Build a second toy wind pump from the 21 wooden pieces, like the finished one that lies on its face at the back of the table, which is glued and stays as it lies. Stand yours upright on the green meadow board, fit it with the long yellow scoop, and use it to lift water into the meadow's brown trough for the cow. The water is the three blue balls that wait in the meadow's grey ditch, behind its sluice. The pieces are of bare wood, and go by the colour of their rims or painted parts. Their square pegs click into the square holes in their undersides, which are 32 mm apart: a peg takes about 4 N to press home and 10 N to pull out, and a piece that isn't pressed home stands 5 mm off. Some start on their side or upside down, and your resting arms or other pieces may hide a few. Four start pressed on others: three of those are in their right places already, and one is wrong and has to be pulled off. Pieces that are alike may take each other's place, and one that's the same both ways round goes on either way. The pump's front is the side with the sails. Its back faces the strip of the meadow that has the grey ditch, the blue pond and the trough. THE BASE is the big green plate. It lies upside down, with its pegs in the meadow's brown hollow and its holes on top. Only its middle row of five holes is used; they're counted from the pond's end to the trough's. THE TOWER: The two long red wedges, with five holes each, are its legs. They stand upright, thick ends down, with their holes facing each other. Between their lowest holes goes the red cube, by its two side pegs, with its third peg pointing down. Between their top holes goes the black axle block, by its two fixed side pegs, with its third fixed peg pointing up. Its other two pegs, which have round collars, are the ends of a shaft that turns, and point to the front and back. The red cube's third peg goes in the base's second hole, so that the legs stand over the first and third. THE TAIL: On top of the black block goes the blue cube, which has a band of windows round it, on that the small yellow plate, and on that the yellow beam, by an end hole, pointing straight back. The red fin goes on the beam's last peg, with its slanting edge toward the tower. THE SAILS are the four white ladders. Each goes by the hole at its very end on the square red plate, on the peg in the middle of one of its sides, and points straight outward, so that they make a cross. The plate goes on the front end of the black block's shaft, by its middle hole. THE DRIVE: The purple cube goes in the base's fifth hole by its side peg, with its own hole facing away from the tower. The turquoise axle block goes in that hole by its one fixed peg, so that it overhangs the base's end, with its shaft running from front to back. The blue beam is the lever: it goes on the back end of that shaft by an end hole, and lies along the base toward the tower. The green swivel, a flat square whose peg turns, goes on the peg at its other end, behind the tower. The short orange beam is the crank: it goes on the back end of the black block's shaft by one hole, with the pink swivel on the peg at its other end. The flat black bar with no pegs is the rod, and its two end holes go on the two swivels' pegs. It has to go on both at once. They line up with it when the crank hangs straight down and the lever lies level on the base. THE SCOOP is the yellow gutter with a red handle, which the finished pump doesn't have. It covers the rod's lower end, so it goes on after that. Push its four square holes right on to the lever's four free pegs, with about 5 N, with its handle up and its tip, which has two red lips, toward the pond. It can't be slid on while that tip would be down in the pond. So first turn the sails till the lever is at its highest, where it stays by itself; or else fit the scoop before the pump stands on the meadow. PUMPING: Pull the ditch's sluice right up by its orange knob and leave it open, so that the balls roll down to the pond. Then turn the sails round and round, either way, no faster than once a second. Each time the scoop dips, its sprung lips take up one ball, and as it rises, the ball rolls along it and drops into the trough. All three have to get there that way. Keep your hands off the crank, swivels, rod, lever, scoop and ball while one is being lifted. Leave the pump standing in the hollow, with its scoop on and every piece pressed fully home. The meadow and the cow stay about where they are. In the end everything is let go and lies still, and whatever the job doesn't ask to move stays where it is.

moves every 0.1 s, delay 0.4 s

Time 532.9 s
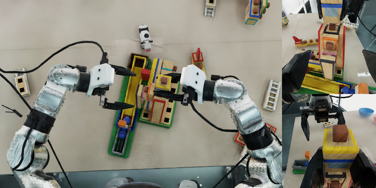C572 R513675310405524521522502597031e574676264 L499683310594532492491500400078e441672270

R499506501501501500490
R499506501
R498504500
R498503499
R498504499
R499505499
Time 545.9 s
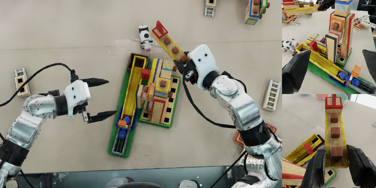C572 R526683333442542570577500564031e572674267 L486685307592531524525501403078e428670252

R486469473497480498490
R487472470496480498490
R491480471496483499490
R494487476497487500490
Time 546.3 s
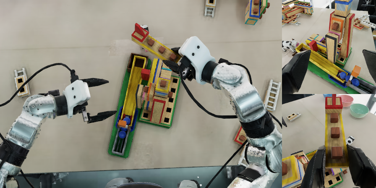C572 R519671328428544554559498580031e570666270 L486685307592531524525501403078e428670252

R496492481498491500490
R496492486499493500490
R497498491499496501490
R499503494499497501490
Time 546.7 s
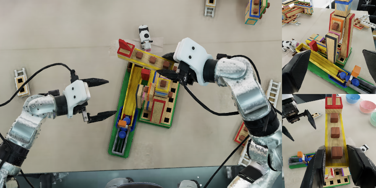C572 R514660317418548532536500593031e569657271 L486685307592531524525501403078e428670252

R499505495
R498502496
R498502496501498502490
R498501497
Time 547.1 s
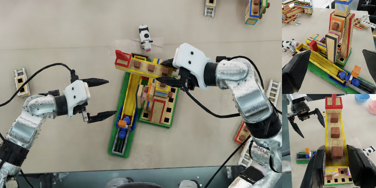C572 R514660312417549525529501596031e569656270 L486685307592531524525501403078e428670252

R499500497501498502490
R499498498
R499496500
R499495500
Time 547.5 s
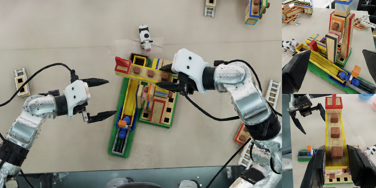C572 R513664311416550522527502596031e570658270 L486685307592531524525501403078e428670252

R500495500
R500495500
R500495500
R500496500
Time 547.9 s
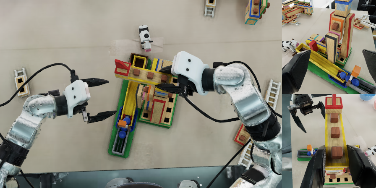C572 R513665310416550522526501597031e571659269 L486685307592531524525501403078e428670252

R500497500
hold
hold
hold
hold
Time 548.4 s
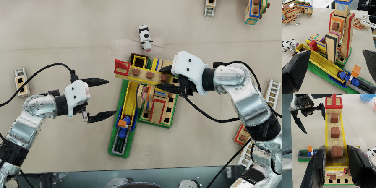C572 R513664310416549522525501597031e571659269 L486685307592531524525501403078e428670252

R500503500
R500506500
R500506500
R499504499
R499503500
R499504500
R499504500
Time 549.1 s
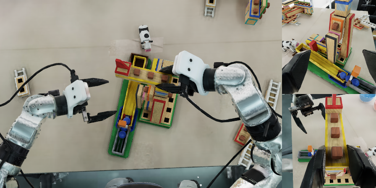C572 R514665310415549521525502597031e571660269 L486685307592531524525501403078e428670252

R499504500
R499504500
R500504500
R500505500500500499490
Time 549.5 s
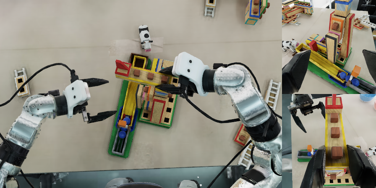C572 R514666310415548521525502597031e571660269 L486685307592531524525501403078e428670252

R500506500
R500508500499500498490
R501509500
R501511500498500498490
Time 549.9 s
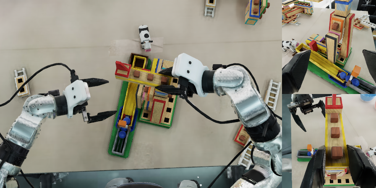C572 R513667310415548521525502597031e572661269 L486685307592531524525501403078e428670252

R501512499498500498490
R501512500497501497490
R501511500497501497490
R501510500497501497490
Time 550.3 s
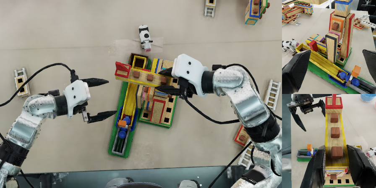C572 R513667310415548521525501597031e572661269 L486685307592531524525501403078e428670252

R501509500498501498490
R501508499
R501508499
R501508499
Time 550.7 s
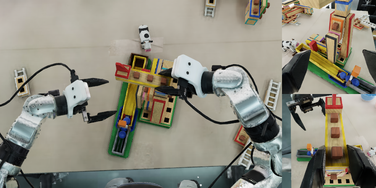C572 R513668310415548521525502597031e572662268 L486685307592531524525501403078e428670252

R501507500
R501507499
R501508499498500498490
R501507499
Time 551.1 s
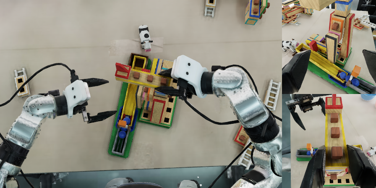C572 R513669310415549521525501597031e572662268 L486685307592531524525501403078e428670252

R501507500
R502511500497501498490
R503513500496501497490
R503514500495502497490
R504514500495502497490
R503514500496502497490
R503514500496501497490
R503514500496501497490
R503514500495501497490
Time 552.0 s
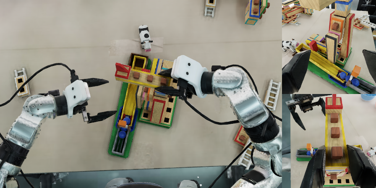C572 R513669310415548521525501597031e572662268 L486685307592531524525501403078e428670252

R503513500496502497490
R503513500496502497490
R503513500496502497490
R503514500495502497490
R503514500495502497490
R502510500496501498490
R501506500498501499490
R500502500499500499490
R500498500500500500490
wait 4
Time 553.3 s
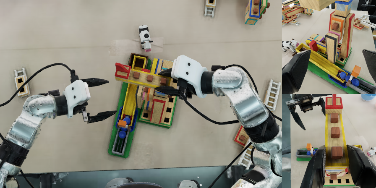C572 R513669310415549521525501597031e572662268 L486685307592531524525501403078e428670252

R500500500500500500521
R500500500500500500521
R500500501500500500516
hold
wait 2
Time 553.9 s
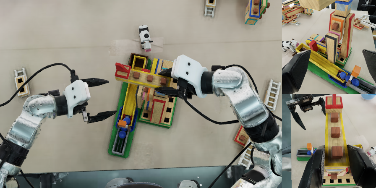C572 R513669310415549521525502597041e572662268 L486685307592531524525501403078e428670252

hold
hold
hold
hold
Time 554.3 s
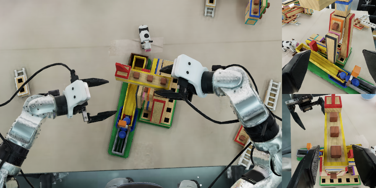C572 R514669310415549521525502597050e572662269 L486685307592531524525501403078e428670252

hold
R500500500500500500505
R500500500500500500505
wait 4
R509489498500501500500
R518478496500502500500
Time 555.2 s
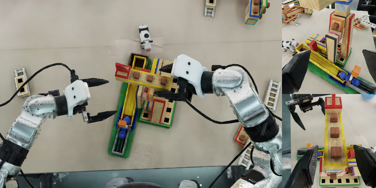C572 R513669310415549521525502597054e572661268 L486685307592531524525501403078e428670252

R530484497498509499500
R536496498497515500500
R525502497497511500500
R522507497497512500500
R527513499497515500500
R523511498498512500500
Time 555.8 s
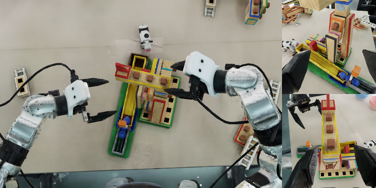C572 R521664310418550527532501595054e574659265 L486685307592531524525501403078e428670252

R521510498499512500500
R525513500499515500500
R521511499498513500500
R519508499499512500500
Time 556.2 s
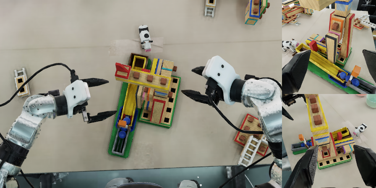C572 R530667310424552538547505588054e579659259 L486685307592531524525501403078e428670252

R526512500499515500500
R522511500499513500500
R520508501500513500500
R525511501500515500500
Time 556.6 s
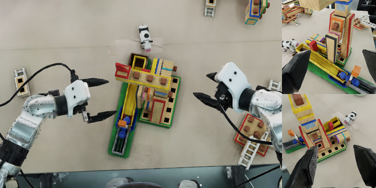C572 R539673310433555549562506578054e583659251 L486685307592531524525501403078e428670252

R522510500499513500500
R520506502501513500500
R525509503500515500500
R521508502500513499500
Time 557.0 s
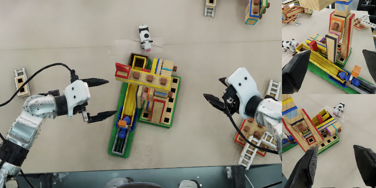C572 R547679310444558559575508565054e584658245 L486685307592531524525501403078e428670252

R520504505502513500500
R526507505501516499500e504512494
R521506503501513500500
R525509502500514498500
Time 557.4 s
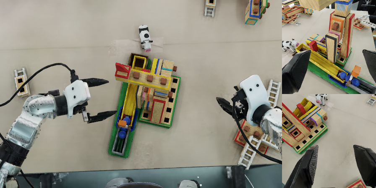C572 R557686310456562565586508550054e585655239 L486685307592531524525501403078e428670252

R532516501498517496500
R526513500497513497500
R528515499497514498500
R532521498496517498500
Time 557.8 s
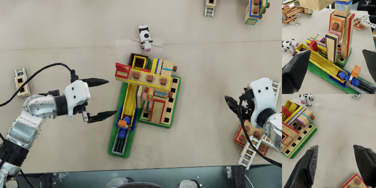C572 R563690311467561572593509535054e585657237 L486685307592531524525501403078e428670252

R525517498497514499500
R526518497496515499500
R531520498496517499500e501516502
R526517498496514499500e501516502
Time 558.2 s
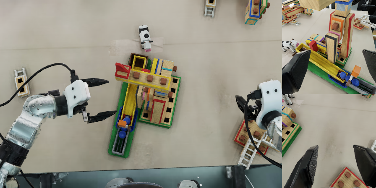C572 R571693312480563575597506521054e586660237 L486685307592531524525501403078e428670252

R528520496495515497500
R533522495495516496500
R527519495496514498500
R525517496496512497500
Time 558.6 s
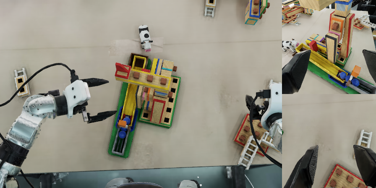C572 R580699313494564576600507502054e586664237 L486685307592531524525501403078e428670252

R522515497497511497500
R522515497497511498500
R518512495497508498500
R514510497497506498500
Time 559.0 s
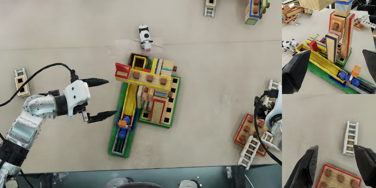C572 R589706314509568573598505483054e586669238 L486685307592531524525501403078e428670252

R511509498498504498500
R509510498498504498500
R509509497498503498500
R508508498498503498500
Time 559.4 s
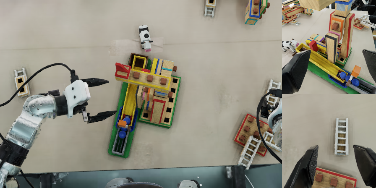C572 R594710314517569571596504473054e586672240 L486685307592531524525501403078e428670252

R509508498498503498500
R508508498498503498500
R507505497498502498500
R505502497
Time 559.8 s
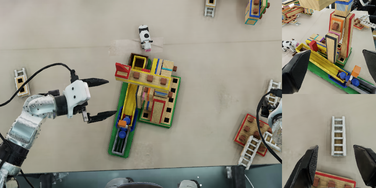C572 R597713315521569569595503468054e585674241 L486685307592531524525501403078e428670252

R504501497
R503501497
R503501497
R503501497
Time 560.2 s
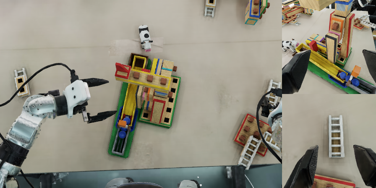C572 R598715316523570568594503466054e585675242 L486685307592531524525501403078e428670252

R502501497
R502501498
hold
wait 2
R502508504501500500500
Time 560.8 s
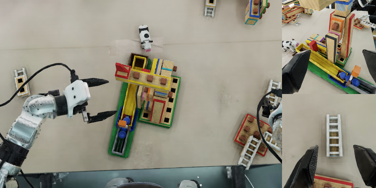C572 R599715315524570567594501466054e585675242 L486685307592531524525501403078e428670252

R503515507
R504518509502500500500
R504515505
R503513504
R502511504
R501510504
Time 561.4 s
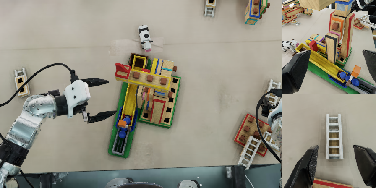C572 R599718317524570568594502466054e584677244 L486685307592531524525501403078e428670252

R501509503
R500509503
R500509504
R500508504
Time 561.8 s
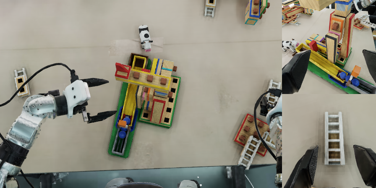C572 R600722318524569568594501466054e583679246 L486685307592531524525501403078e428670252

R500506502
R499503501
R498501501
R497501501
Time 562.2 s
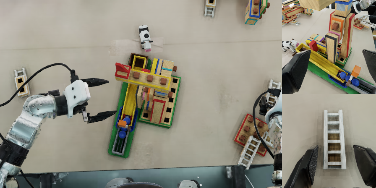C572 R601725319524569568594501465054e582681247 L486685307592531524525501403078e428670252

R497501501
R497501501
R498501501
R498501501
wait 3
R500500500500500500460
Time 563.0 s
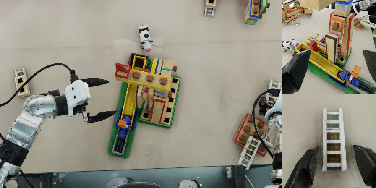C572 R601726319524569568594501466054e581682248 L486685307592531524525501403078e428670252

R500500500500500500460
R500500500500500500460
R500500500500500500469
R500500500500500500469
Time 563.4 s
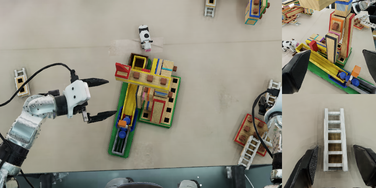C572 R601726319524569568594501466047e581682248 L486685307592531524525501403078e428670252

R500500500500500500469
R500486499
R499473498
R491466485500505501490
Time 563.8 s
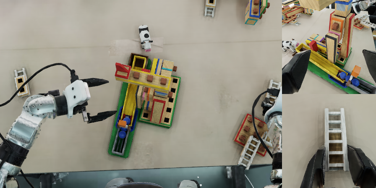C572 R601726319524569568594501466031e581682248 L486685307592531524525501403078e428670252

R484467474501509501490
R477474474502509502490
R478477483505507502490
R484482488505507502490
R490486490504506501490e498510486
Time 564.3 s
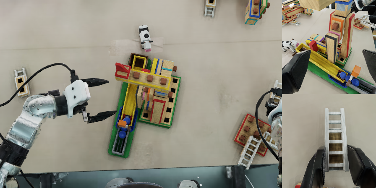C572 R601720315528570565592498462031e584678244 L486685307592531524525501403078e428670252

R493489494503504500490e497513492
R497497494
R502501495500502498490
R501505495
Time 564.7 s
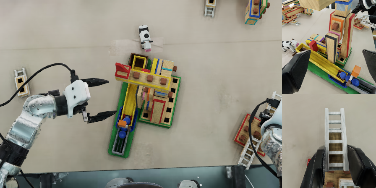C572 R595715307533570563589501454031e586676234 L486685307592531524525501403078e428670252

R501506495
R501507495500502499490e495513496
R501507495e495515496
R501504496
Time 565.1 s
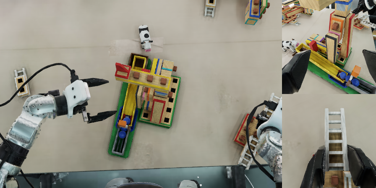C572 R592714305534569564587502451031e585680232 L486685307592531524525501403078e428670252

R503499498
R502500498
R502500498
R502500498
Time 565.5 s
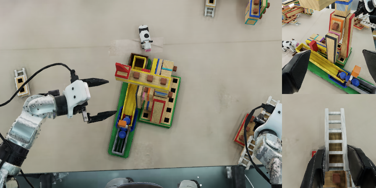C572 R591717304534570563586503450031e583684231 L486685307592531524525501403078e428670252

R502500498
R503500498
R502499498
hold
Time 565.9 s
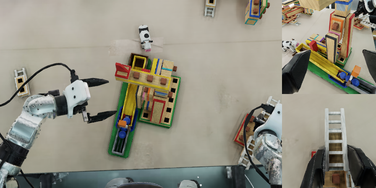C572 R592717304535569563587502450031e583684231 L486685307592531524525501403078e428670252

hold
hold
hold
R500503500499501500490
R499506500
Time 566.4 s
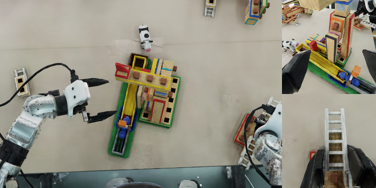C572 R592717304536569563586502450031e583684231 L486685307592531524525501403078e428670252

R499508501
R500507500
R500505501
R500504501
R500505501
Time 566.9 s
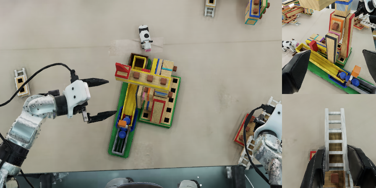C572 R592718304536569562586501449031e583685231 L486685307592531524525501403078e428670252

R500505501
R499505501
R499505500
R500505500
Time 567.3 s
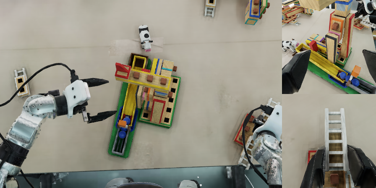C572 R592719304537570562586501449031e583686231 L486685307592531524525501403078e428670252

R499508498498500500490e497507501
R499510497e497507501
R498513495496500501490
R498516492495500501490
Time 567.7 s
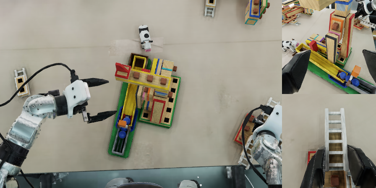C572 R592720304537569563586501448031e582686231 L486685307592531524525501403078e428670252

R497517491495500501490
R497518491494499502490
R496519491494499502490
R496519490494499502490
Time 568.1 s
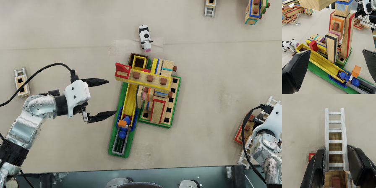C572 R593719305538567564585501448031e582687231 L486685307592531524525501403078e428670252

R496518490494499502490
R495518490493499502490
R495517490493499502490
R495518490493499502490
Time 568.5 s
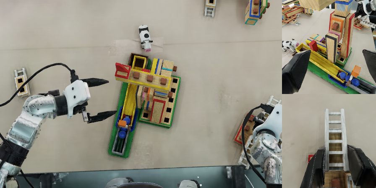C572 R593719305538566564585502447031e582688231 L486685307592531524525501403078e428670252

R496518490493499502490
R496517490494499502490
R495517489494499502490
R495517490494499502490
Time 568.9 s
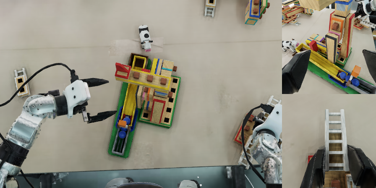C572 R593720306539566564585501447031e581688231 L486685307592531524525501403078e428670252

R495517489493499502490
R495518489493499502490
R497507495497500501490
R500495500500501500490
R498498496499499499490
